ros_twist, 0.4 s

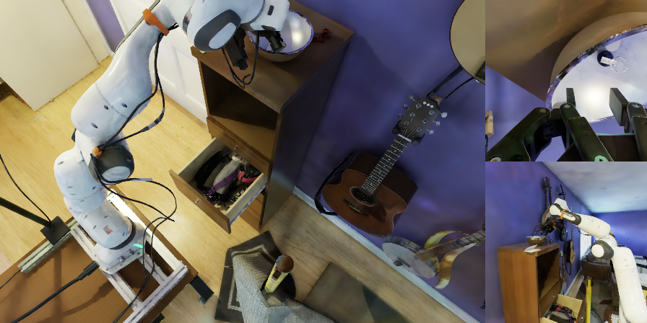R 692 -139 702, 61 -5 -79, 38 89 23, 38. Camera 108 -554 1327, 33 31 -89, 69 -72 0

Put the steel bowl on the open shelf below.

twist: {linear: {x: -0.028, y: -0.027, z: -0.010}, angular: {x: 0.14, y: 0.08, z: -0.27}}
gripper: {position: 0.038}
